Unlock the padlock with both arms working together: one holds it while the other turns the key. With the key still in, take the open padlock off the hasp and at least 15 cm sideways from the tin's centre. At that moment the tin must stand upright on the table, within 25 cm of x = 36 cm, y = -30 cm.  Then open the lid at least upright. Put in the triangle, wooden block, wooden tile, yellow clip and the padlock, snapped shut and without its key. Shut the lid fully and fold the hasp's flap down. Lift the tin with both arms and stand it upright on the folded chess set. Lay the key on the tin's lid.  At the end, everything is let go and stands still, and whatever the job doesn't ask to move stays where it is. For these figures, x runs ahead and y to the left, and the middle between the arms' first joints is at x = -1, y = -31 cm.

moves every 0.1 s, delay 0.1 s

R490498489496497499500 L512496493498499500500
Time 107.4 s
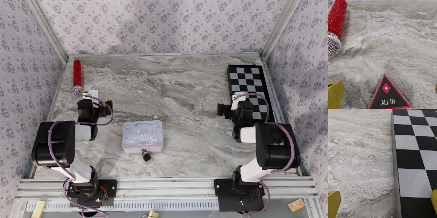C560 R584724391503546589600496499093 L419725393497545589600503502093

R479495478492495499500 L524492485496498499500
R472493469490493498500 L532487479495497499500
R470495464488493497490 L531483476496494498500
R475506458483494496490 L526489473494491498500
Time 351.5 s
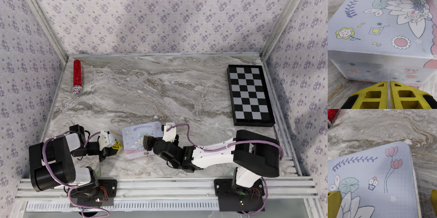C560 R494721347456550575588541524092 L455731337588543521526495403000

R496499498 L504487506508501494500
R496500498 L504486506507501494500
R497500498 L504486506507500494500
R497500498 L504486506507500494500
R497500498 L504487506507501494500
R497500498 L504487506508501494500
R497500498 L504487506507501494500
R497500498 L504486506507500494500
R498500498 L504486506507500494500
L504487506507501494500
L504486506508501494500
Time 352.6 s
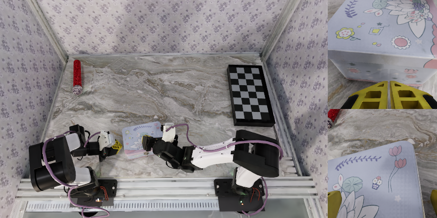C560 R493721347455549575587542525092 L455731337588543521526495403000

L504486506508501494500
L504486506507500494500
R497499499500500501500 L507485506507501493500
R494498498499499502500 L509484506507501492500
R491496497499498503500 L512484506508501492500
R491495497499498504500 L513483507508501491500
R490496497499498504500 L510483508508500492500
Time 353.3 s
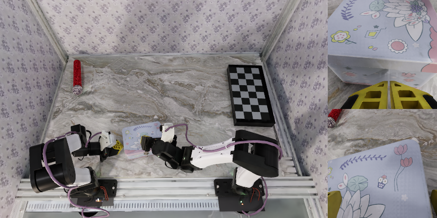C560 R492720346454549574586544525092 L456731337588543520524494403000

R490496497499498504500 L506483509508500492500
R488495496499498504500 L504484509508500493500
R486493495499497505500 L505484508508501493500
R486493495499497505500 L505484507508501493500
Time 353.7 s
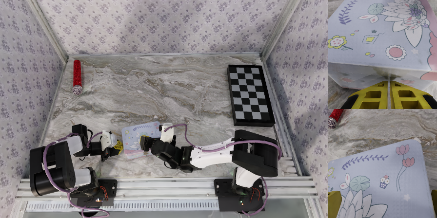C560 R491720347454549574586544525092 L457730337588542520525494403000

R484492493499496506500 L505484507508501493500
R482490492498495507500 L505484507508501493500
R481490491498495508500 L505484507508501493500
R482490491498495508500 L505484507508501493500
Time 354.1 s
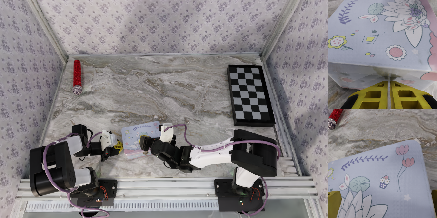C560 R491720347454549574586544525092 L457730337588542520525494403000

R482490491498495508500 L505484507508501493500
R482490491498495508500 L505484507509501493500
R482490491498495508500 L505484507509501493500
R482490491498495508500 L505484506509501493500
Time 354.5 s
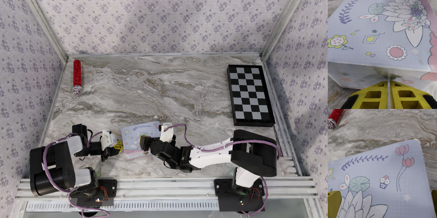C560 R491720347454548575586544525092 L457730337588542520526493404000

R482490492498495507500 L505484507509502493500
R482490491498495507500 L505484506509502493500
R482490491498495507500 L505484506509502493500
R483490491498495507500 L505484506509502493500
R482490491498495508500 L505484506508502493500
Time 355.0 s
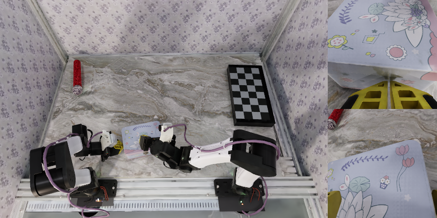C560 R491720347455548575587544525093 L457730337588542521526493404000

R482489491498494508500 L506482506508502492500
R481488490498494508500 L506481506508502491500
R479478490498494509500 L507477507508502490500
R478467490499494510500 L507473509507502489500
R479461490499494510500 L507466508507502489500
R480456490499494511500 L508459507506502489500
R480448490499493512500 L506451511507501490500
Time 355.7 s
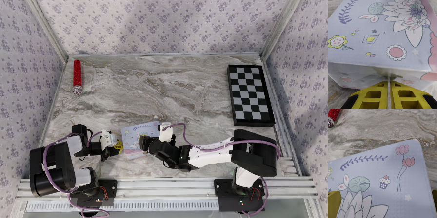C560 R491719347456550574588541524093 L457729337588542520526492404000

R480443490499493513500 L505447514508500490500
R487444493500493513500 L513447520508499490500
R494447496500493513500 L522448523508499489500
R502452499500493512500 L530449523510500489500
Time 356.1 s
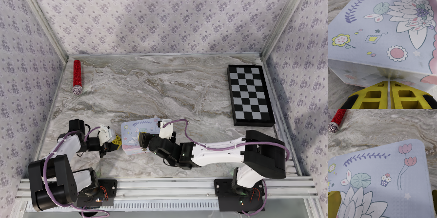C560 R492711347456550575588542524093 L457722340587543523528494404000

R504454500500493512500 L533450523511501488500
R505459499500491512500 L535453521511501488500
R507466498499490511500 L537454520511502488500
R509473497499489510500 L540452521513502488500
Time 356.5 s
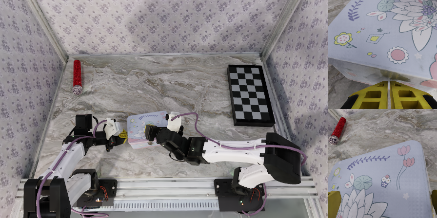C560 R499702351458547578588543521093 L465716345587543526532494405000

R512480496498488508500 L542449523516503487500
R515484496498487507500 L545447525518502487500
R517486496498487506500 L547445526519502486500
R519489497499487505500 L550443528520502485500
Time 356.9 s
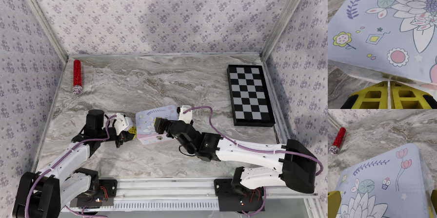C560 R508697355458545579587546520093 L473714348587542527533492406000

R508493493499487504500 L538442526521502485500
R512499494498487502500 L541437529523501484500
R505503492498488501500 L532433528525501484500
R501505490498489501500 L528433525525502485500
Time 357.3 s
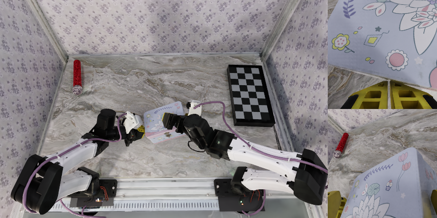C560 R516692358455543578584549522093 L483717351586543526534488407000

R494506486498489500500 L520432522525502485500
R493507486497489500500 L518432520525503485500
R493507486497490501500 L519432518525505485500
R493507487497490501500 L519432517525505485500
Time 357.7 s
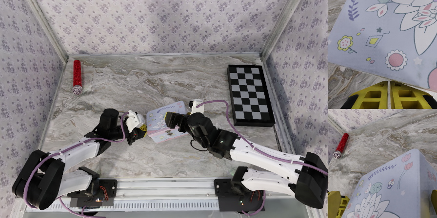C560 R517692358454542578584549523093 L484717352585544529537489408000

R493507487497490501500 L520432517525506485500
R493507487497490501500 L520432517525506485500
R493507487497490501500 L520432517525506485500
R493507487497490501500 L520432517525506485500
R493507487497490501500 L520432517525506485500
R493507487497491501500 L520432517525506485500
R493507487497491501500 L520432517525506485500
R500500500500500500500 L500500500500500500505
L500500500500500500505
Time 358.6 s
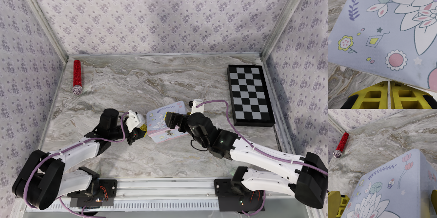C560 R517692358454542578584548524093 L484717352585544529537489408000

L501498500501500499505
R501498500 L504488503505501497505
R502497501 L505487504506501496505
R503497502 L505486504506502496505
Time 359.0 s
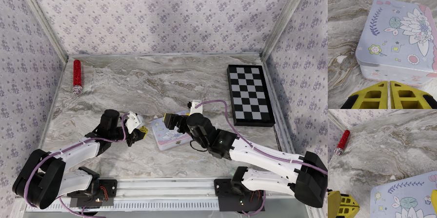C560 R516693358452543576584549525093 L483720351584547528539485409000

R503497502 L505486504506502496505
R504497502 L505486504506502496505
R504497502 L505486504506502496505
R504497502 L505486504506502496505
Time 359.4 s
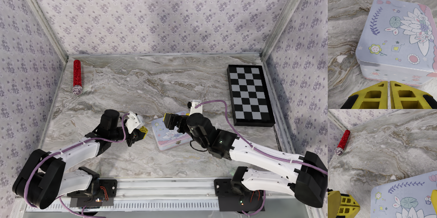C560 R516693358452543576584549525093 L483720351583548528539485409000

R513509505501499498500 L506489502509502496500
R523519508500496497500 L507494500511502495500
R530528509500494495500 L507497498512501495500
R532537507499492493500 L507499498513501495500
R526540503500488493500 L508496501515500494500
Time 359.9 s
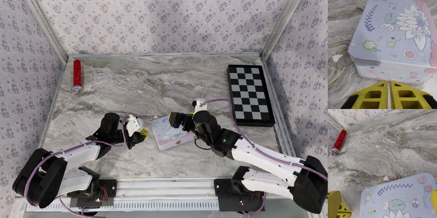C560 R522697361452545576584548525093 L483723349584546528537488408000

R519535501501488494500 L508493503515499494500
R513534499501489495500 L509492505515499494500
R507530498502490497500 L509489507515499494500
R506529498502492497500 L509488508514499494500
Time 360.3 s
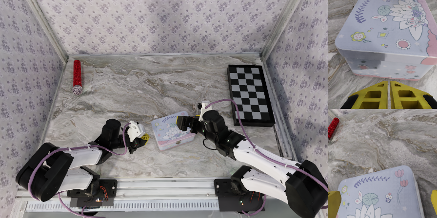C560 R528707363448548571584546530093 L485727347585543530536493407000

R504529497501495497500 L509487508513499494500
R500523497502496498500 L510486508511499494500
R500520497502498498500 L509486508510499495500
R501517497502498498500 L508486507509498495500
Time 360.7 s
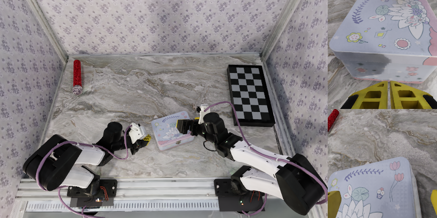C560 R528714363446549568583545533093 L486728347586541532536497407000

R501515496502499498500 L507487507508498495500
R499514495502499498500 L507489506507499496500
R499515494501499497500 L507489507506499496500
R501516495501501497500 L508489507506499496500
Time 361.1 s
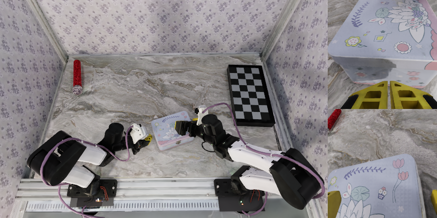C560 R525716362444548567581546536093 L488728347586539533537499407000

R503515496500502497500 L509488507506499496500
R506515497500503497500 L508487507506499496500
R508513497500503497500 L506485508507499495500
R510513497499503497500 L505484508507499495500
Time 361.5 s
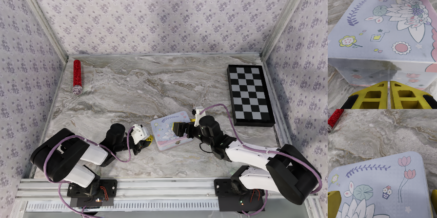C560 R523717362443547567581545538093 L488729347585540533537499407000

R510513497499503497500 L505485507506499496500
R510513497499503497500 L505485507506499496500
R510513497499503497500 L505485507506500496500
R510513497499502496500 L505485506506500496500
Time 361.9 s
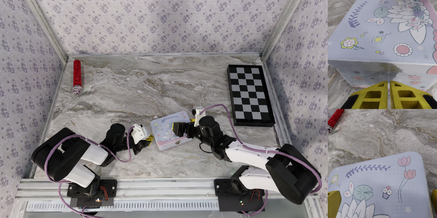C560 R523717362443546568581545538093 L489729348586539534537500407000

R510513497499502496500 L505485506506500496500
R510513497499502496500 L505485506506500496500
R510513497499502496500 L505485506506500496500
R510513496499502496500 L505485506506500496500
R510513497499502496500 L505486506505500496500
R509511497499502497500 L504488505505500497500
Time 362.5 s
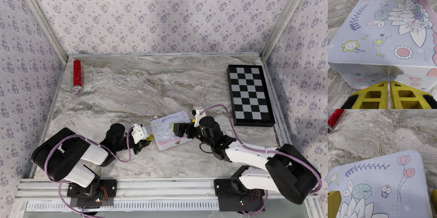C560 R523718362443547567581545538093 L489728348586538535537501407000

R508509499499503497500 L503491504503500498500
R508509499499503497500 L503492504503500498500
R508508499499502497500 L503493503
R508508498499502497500 L503493503
